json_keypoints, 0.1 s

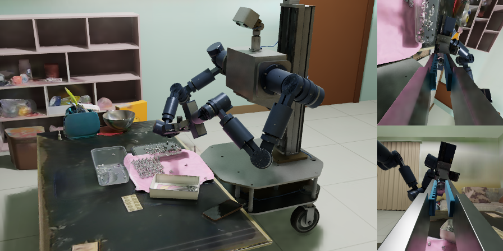R 360 6 209, 3 88 47, 100 -4 0, 12. L 364 41 222, -3 -88 -47, 19 -47 86, 9. Camera 958 1674 848, -33 -88 -34, -94 35 0
{"right": {"points": [356.0, -99.7, 152.6, 344.0, 6.8, 208.8, 375.8, 5.6, 208.9]}, "left": {"points": [368.1, 146.9, 277.9, 367.1, 34.2, 234.1, 361.6, 47.8, 209.0]}}

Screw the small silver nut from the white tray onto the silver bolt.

{"right": {"points": [356.0, -99.8, 152.6, 349.9, 6.5, 208.9, 369.9, 5.8, 208.9]}, "left": {"points": [367.0, 145.1, 276.9, 365.4, 34.6, 229.2, 361.6, 43.9, 211.9]}}
